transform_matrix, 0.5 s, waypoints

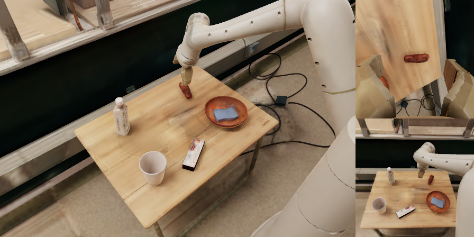R 726 -84 245, 42 -7 -90, 87 -24 43, 143. Camera 20 542 952, 52 -45 -73, -65 -76 0
matrix: 0.251 0.871 0.423 0.726 0.967 -0.244 -0.073 -0.084 0.040 0.427 -0.903 0.245; gripper: 0.143

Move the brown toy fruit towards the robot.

matrix: 0.042 0.905 0.424 0.740 0.994 0.006 -0.112 -0.103 -0.104 0.426 -0.899 0.212; gripper: 0.090
